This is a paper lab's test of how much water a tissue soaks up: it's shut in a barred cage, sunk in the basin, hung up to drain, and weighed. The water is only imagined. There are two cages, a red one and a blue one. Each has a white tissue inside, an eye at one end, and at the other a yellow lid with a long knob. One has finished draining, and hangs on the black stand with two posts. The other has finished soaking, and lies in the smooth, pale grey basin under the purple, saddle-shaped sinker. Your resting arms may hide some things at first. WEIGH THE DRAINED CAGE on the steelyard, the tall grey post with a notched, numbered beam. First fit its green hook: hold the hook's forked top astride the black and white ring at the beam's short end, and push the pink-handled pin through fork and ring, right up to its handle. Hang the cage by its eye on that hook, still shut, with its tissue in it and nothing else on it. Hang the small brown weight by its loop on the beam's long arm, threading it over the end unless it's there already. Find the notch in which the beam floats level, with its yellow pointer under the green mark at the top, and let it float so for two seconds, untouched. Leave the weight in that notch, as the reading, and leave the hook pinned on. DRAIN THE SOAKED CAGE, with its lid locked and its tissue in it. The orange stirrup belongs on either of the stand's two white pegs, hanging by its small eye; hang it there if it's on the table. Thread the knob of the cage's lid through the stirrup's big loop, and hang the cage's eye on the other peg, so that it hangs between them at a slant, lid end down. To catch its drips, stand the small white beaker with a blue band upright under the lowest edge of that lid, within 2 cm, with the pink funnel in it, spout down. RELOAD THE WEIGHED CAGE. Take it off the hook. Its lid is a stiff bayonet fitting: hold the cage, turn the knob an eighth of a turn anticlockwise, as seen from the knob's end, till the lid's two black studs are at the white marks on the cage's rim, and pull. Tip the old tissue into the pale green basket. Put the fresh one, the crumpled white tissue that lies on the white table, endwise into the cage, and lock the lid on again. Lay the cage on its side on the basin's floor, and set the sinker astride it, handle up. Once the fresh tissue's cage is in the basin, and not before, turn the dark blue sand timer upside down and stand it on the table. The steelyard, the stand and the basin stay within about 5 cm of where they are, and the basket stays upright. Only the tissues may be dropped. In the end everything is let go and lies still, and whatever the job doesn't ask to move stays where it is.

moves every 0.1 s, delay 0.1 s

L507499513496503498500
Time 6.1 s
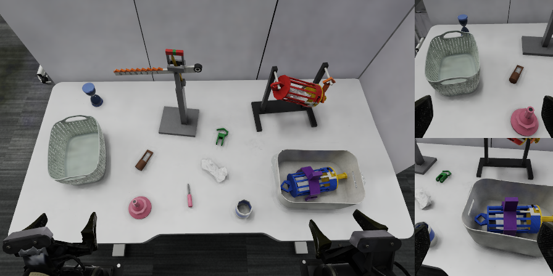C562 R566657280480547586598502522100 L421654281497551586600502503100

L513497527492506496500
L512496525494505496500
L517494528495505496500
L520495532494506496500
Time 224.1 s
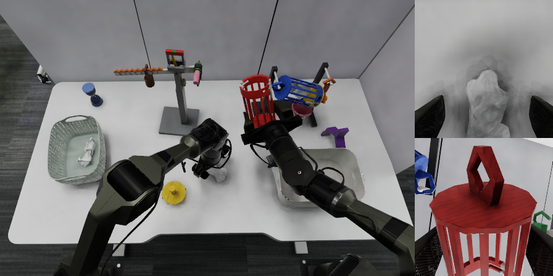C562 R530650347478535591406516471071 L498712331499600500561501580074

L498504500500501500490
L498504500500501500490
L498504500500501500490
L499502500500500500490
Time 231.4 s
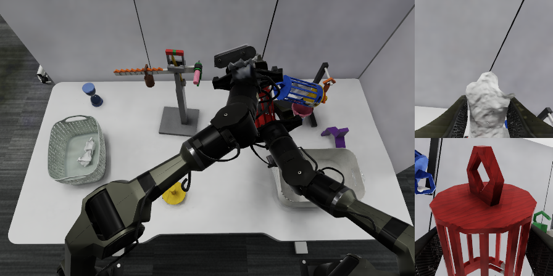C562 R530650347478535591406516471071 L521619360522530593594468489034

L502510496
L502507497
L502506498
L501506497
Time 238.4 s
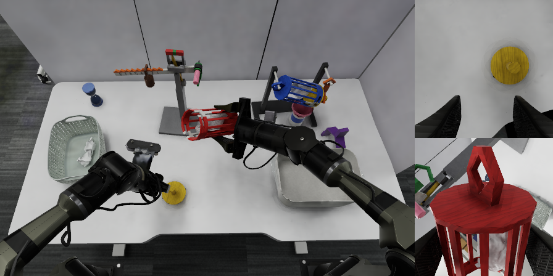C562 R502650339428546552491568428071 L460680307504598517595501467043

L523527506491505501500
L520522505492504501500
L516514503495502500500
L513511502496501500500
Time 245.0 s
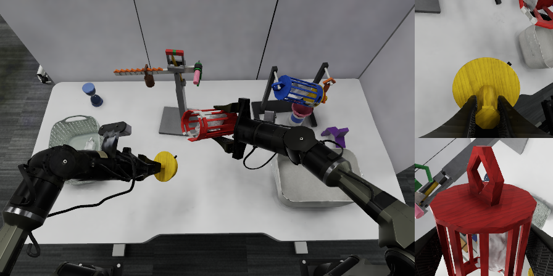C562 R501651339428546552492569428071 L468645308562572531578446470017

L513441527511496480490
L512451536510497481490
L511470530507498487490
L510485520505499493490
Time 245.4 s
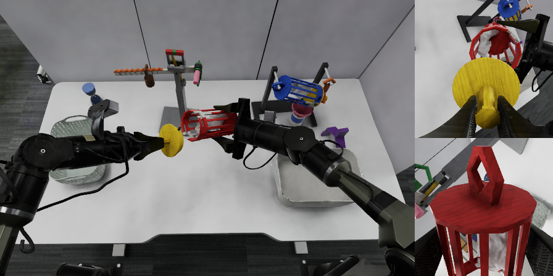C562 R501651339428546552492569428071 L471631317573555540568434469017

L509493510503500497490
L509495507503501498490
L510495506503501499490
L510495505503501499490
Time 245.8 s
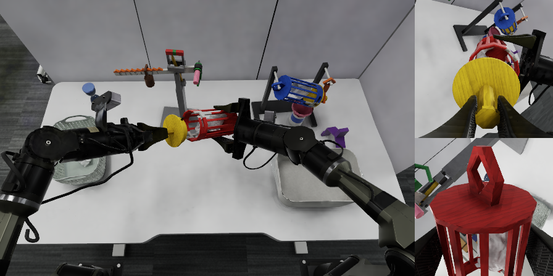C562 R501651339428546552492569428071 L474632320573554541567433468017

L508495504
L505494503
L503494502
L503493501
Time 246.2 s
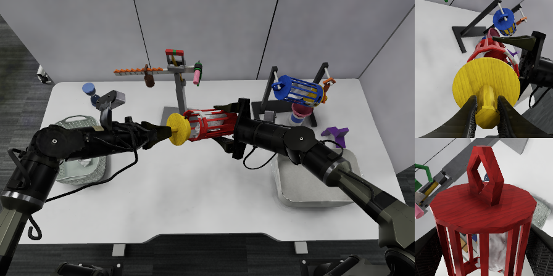C562 R501651339428546552492569428071 L475632321573554542567433468017

L503493501
L503493501
L502494501
L501496501
L501497500
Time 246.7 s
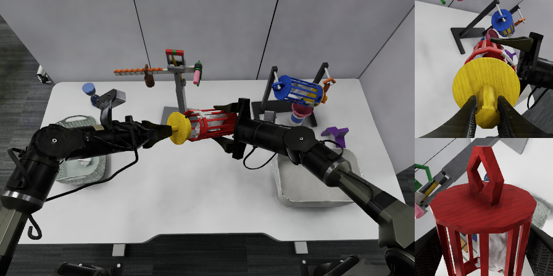C562 R501651339428546552492569428071 L475631321574553542567433467017

L501498500
hold
hold
hold
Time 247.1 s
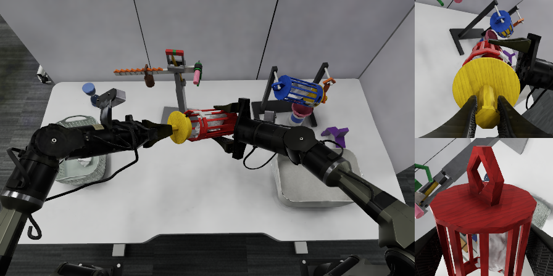C562 R501651339428546552492569428071 L475630321574552542566433466017

hold
L502502501499501499490
L504503503499502497490
L507505504499502498490
L508506504
L508508504
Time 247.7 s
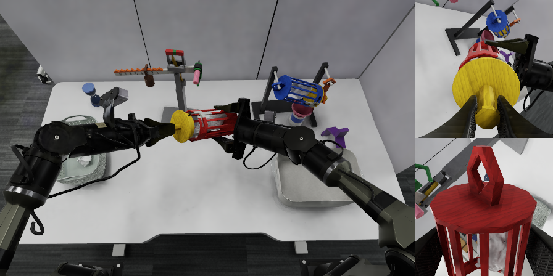C562 R501651339428546552492569428071 L478631323576551540564432465017

L508508504
L507508504
L507508504
L506508503
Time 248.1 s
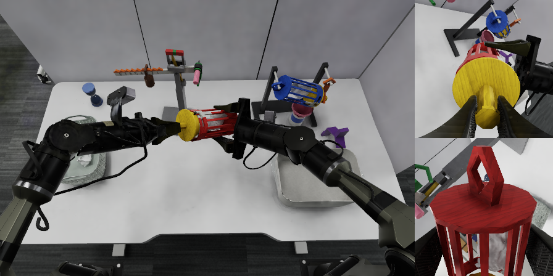C562 R502651339428546552491568428071 L480632324576551541564432465017

L507509502
R498499497 L508509502
R497499497 L507508501
R496499496 L506508500
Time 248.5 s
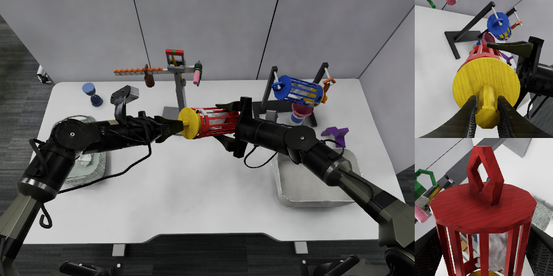C562 R503651340429546554490568428071 L481633326575551542565432465017

R496499495 L505508498
R496499495500497500490 L505507497
R496499495500497500490 L505507497
R496499495500497500490 L505507497
R496499495500497500490 L505507497
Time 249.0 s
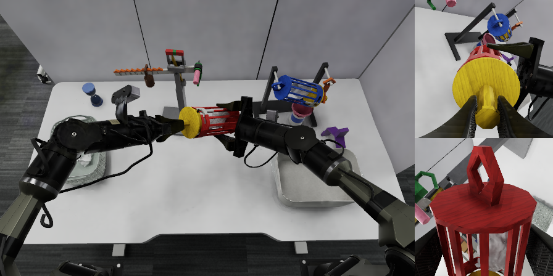C562 R503651340430546554489568428071 L481633326575550542565433465017

R496499495 L504507497
R496499495 L503507497
R496499495 L503507497
R495499495 L503507496
R496499495 L503507496
R496499496 L503506497
R496499496 L503506497
R496499496 L503506497
R496499495 L503506497
R496499495 L503506497
R496499496 L503506497
R496499496 L503506497496500498490
R496499496 L503505496494499497490
R496499496 L503505496493498497490
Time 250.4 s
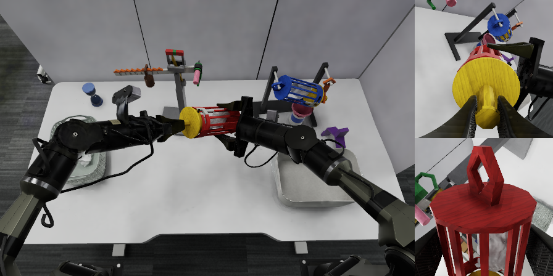C562 R503651340430546554490568427071 L482634326575550542565432466017

R496499495 L502505496492498497490
R496499496 L502505497495500498490
R496499496 L502504497499502500490
L500502499503502502490
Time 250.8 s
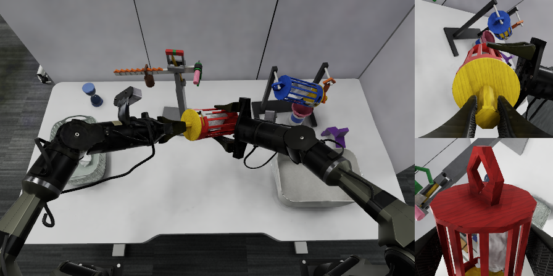C562 R502651339428546552491568427071 L482635325576551541564429469017

L500502499504503503490
L500502499506504504490
L500502499507505504490
L500502499507506504490
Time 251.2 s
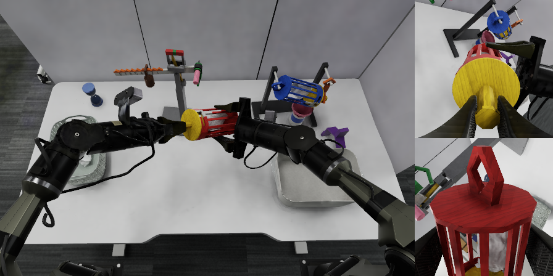C562 R502651339428546552492568427071 L482635326576551541564432465017

L500502499507505504490
L500502499503503502490
L500502499499500500490
L500502499496498498490
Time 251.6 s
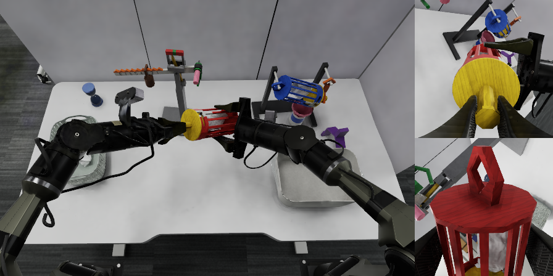C562 R502651339428546552492568427071 L482635326576551541565435460017

L501502499493496497490
L501502499494497497490
L500502499495497498490
L500502500496498499490
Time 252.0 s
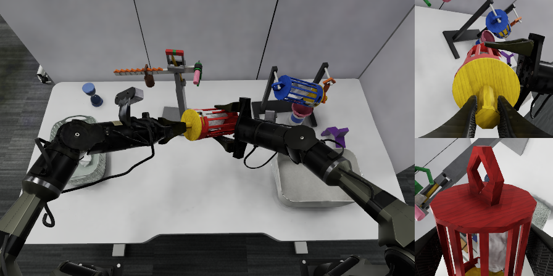C562 R502651339428546552491568427071 L482635325576551541565434462017

L500502499496498499490
L500502499497499499490
L500502500497499499490
hold
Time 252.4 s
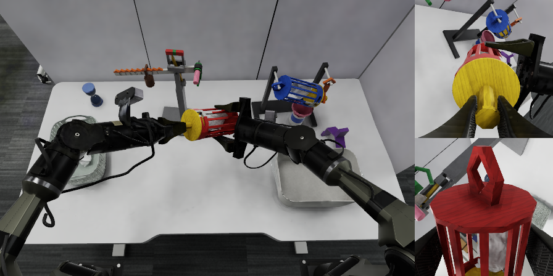C562 R502651339428546552491568427071 L482635325576551541564433464017

hold
hold
hold
L499501499505503503490
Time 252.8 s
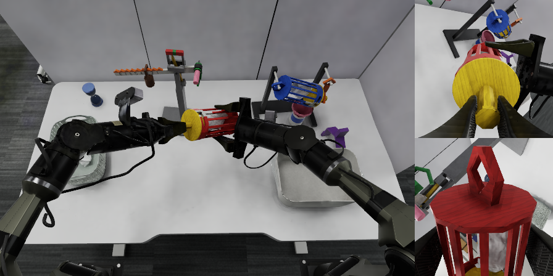C562 R502651339428546552491568427071 L482635325576551541564432465017

L498500499511508506490
L498500499517511509490
L498500498521514512490
L498500498522515513490
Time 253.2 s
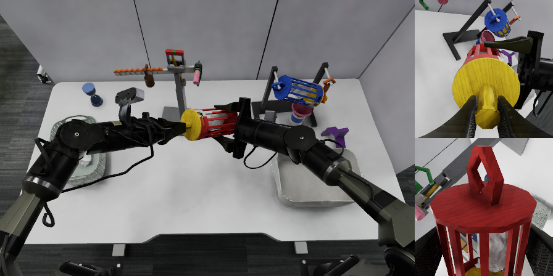C562 R502651339428546552492568427071 L482635325576551541565441453017

L498500498522515513490
L498500498523516513490
L498500499524516514490
L499500499524516514490
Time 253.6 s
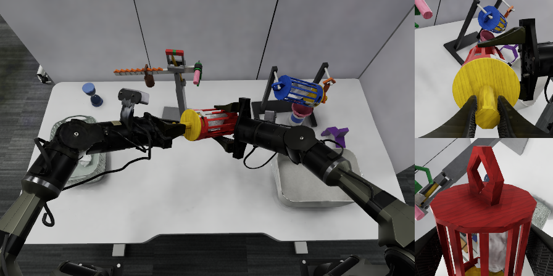C562 R502651339428546552492568427071 L482635325576551540562463431017

L499500499524516514490
L499499499523515513490
L499499499522515513490
L499499499516511510490
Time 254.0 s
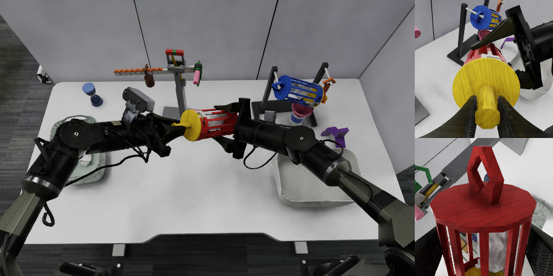C562 R502651339428546552492568427071 L482635325576552540554484418017

L499499499511507507490
L499499499507504504490
L499499499505503503490
L499499499505503503490
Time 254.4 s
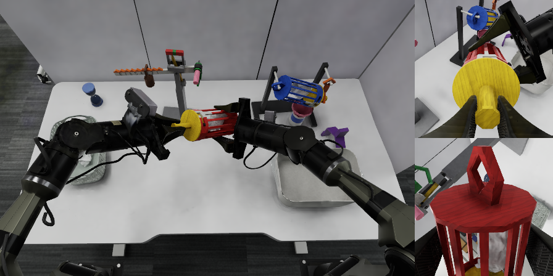C562 R502651339428546552492568427071 L482635325576552540553488416017

L499499499504503503521
L499499499504502503521
L499499500502501502516
R508499509501504500490 L497498501
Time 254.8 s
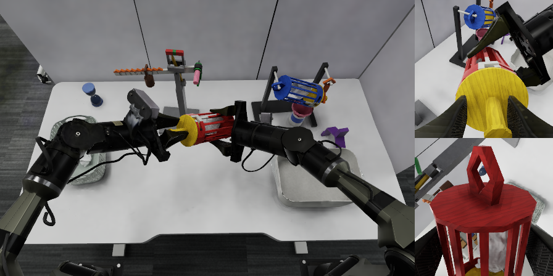C562 R499651335425546547495567426071 L482636325575553539550493414037

R511499512502506500490 L497497501
R509499511501505500490 L498498501
R508500509501504500490 L498498500
R506500506500503500490 L488491495498498498500
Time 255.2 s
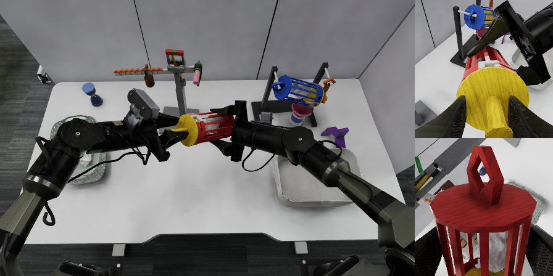C562 R500651337426546549494568427071 L482635325575553540550493414037

R503500503 L477485489497497497500
L469491497497494498500
L466500506497491499500
L467507515497489499500
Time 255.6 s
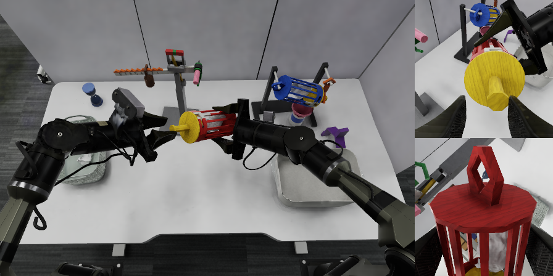C562 R501651338427546551492568427071 L474633324574554541554490416037

R508504497498500497490 L466513522498487500505
R518507495496500495490 L470518523498488500505
R525511493494501493490 L471523525498488500500
R518511492495500495490 L480518519499492500500
